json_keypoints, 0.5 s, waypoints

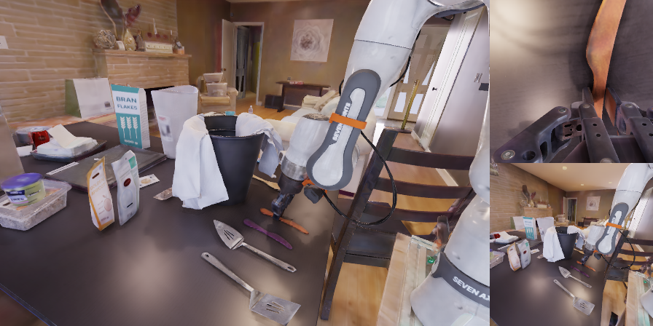R 440 -83 15, 20 0 -98, -4 100 0, 19. Camera 159 507 480, 54 -74 -41, -79 -60 5
{"arm": {"points": [416.5, -83.4, 132.3, 440.8, -102.5, 14.7, 439.3, -63.1, 14.6]}}

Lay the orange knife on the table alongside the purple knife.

{"arm": {"points": [423.8, -87.7, 132.4, 449.9, -118.6, 15.2, 446.8, -55.9, 14.8]}}
